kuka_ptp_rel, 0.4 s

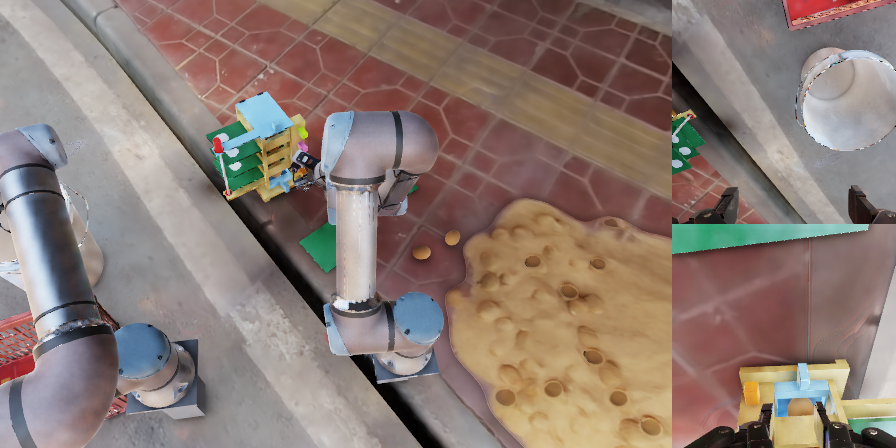R joints 87 -51 126 -195 -71 -22, 597 -112 294, 51 30 -81, -43 90 6, 36. L joints 109 -114 107 -110 -98 16, 371 527 762, 49 1 -87, -2 100 0, 88. Camera -335 -2 1546, 51 -13 -85, -14 -99 6

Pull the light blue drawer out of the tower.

R: PTP_REL {A1 1.37, A2 5.59, A3 -1.83, A4 -7.69, A5 -0.46, A6 1.56}
R: GRIP(36.4)
